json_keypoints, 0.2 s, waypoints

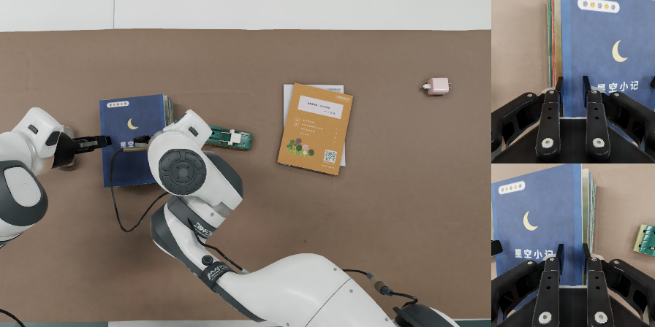R 605 214 97, 33 33 -88, 7 -94 -33, 26. L 598 362 93, 28 -32 -91, 6 -93 35, 26. Camera 455 11 861, 11 0 -99, -1 -100 0
{"right": {"points": [565.3, 173.7, 203.4, 603.4, 235.3, 104.9, 606.4, 191.9, 89.7]}, "left": {"points": [565.2, 401.0, 201.8, 599.7, 340.7, 101.3, 596.9, 383.7, 85.0]}}

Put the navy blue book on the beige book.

{"right": {"points": [562.3, 203.8, 189.7, 601.5, 271.5, 95.8, 605.2, 229.0, 78.1]}, "left": {"points": [574.0, 378.9, 201.5, 607.8, 312.4, 104.7, 606.1, 354.7, 86.1]}}
